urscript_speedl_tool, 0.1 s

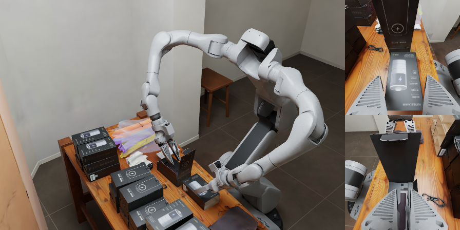R 12 1219 1360, 40 82 -42, -76 4 -65, 34. L 162 1257 1210, -39 75 53, 80 0 59, 113. Base. Head 0 49. Camera 1353, 0 56 83, 100 0 0

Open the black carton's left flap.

speedl(in_tool([0.000, -0.019, -0.010, 0.53, -0.04, 0.39]), a=5) # right
rq_move(172) # right
speedl(in_tool([0.000, 0.000, 0.000, 0.00, 0.00, 0.00]), a=5) # left
rq_move(12) # left
set_base([0.000, 0.000, 0.00])
set_head([0.00, 0.00])
